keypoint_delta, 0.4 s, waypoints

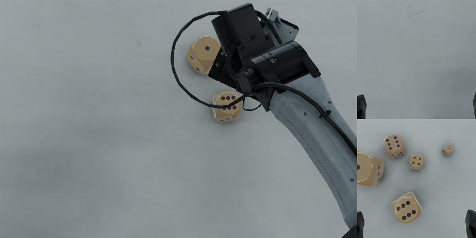R 202 798 334, 21 89 40, 90 -2 -43, 93. L -348 662 218, 0 89 46, 100 0 0, 98. Camera 972, 8 95 30, 100 -9 0

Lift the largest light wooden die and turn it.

R393586585564491519509496459
